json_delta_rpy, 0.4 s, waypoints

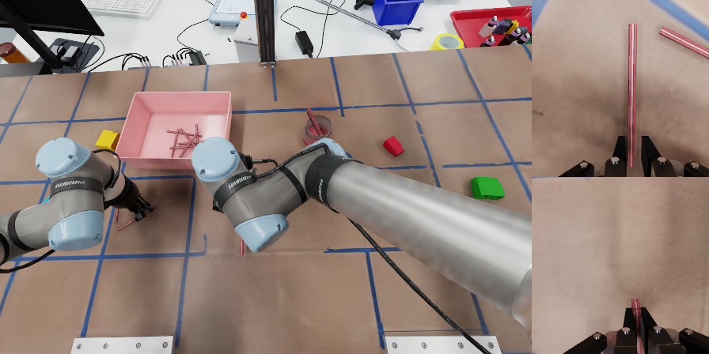R 417 81 39, 0 0 -100, 1 -100 0, 7. L 444 367 20, 0 0 -100, 84 55 0, 15. Camera 221 -17 704, 41 4 -91, -2 -100 -5

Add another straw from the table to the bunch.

{"right": {"position": {"x": -4.5, "y": -39.5, "z": 41.1}, "rotation": {"roll": 0.1, "pitch": -0.1, "yaw": 0.0}, "grip": 0.03}, "left": {"position": {"x": -0.9, "y": -0.7, "z": -4.9}, "rotation": {"roll": -0.1, "pitch": 0.2, "yaw": -0.1}, "grip": 0.18}}
